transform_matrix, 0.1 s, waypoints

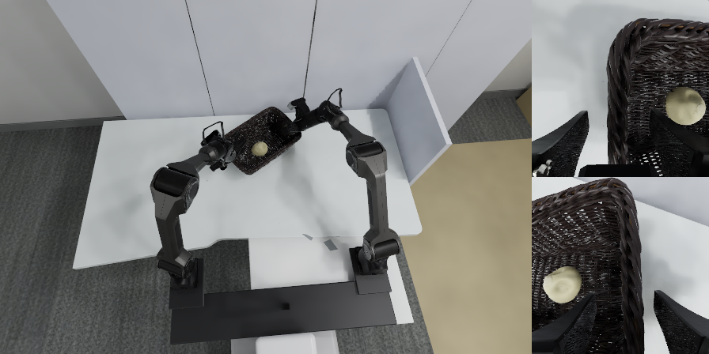R 532 -93 77, 30 55 -78, 56 -77 -33, 59. L 408 147 84, 38 -5 -92, 54 -79 27, 61. Camera -195 48 1072, 46 -3 -89, -7 -100 -1
right matrix: 0.777 0.556 0.296 0.532 0.339 -0.765 0.548 -0.093 0.531 -0.325 -0.783 0.077; gripper: 0.059
left matrix: 0.748 0.544 0.380 0.408 0.605 -0.794 -0.054 0.147 0.273 0.270 -0.923 0.084; gripper: 0.061

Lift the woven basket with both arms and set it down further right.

right matrix: 0.768 0.551 0.325 0.540 0.330 -0.776 0.537 -0.094 0.549 -0.305 -0.778 0.081; gripper: 0.058
left matrix: 0.737 0.548 0.395 0.414 0.615 -0.786 -0.059 0.149 0.278 0.286 -0.917 0.083; gripper: 0.060
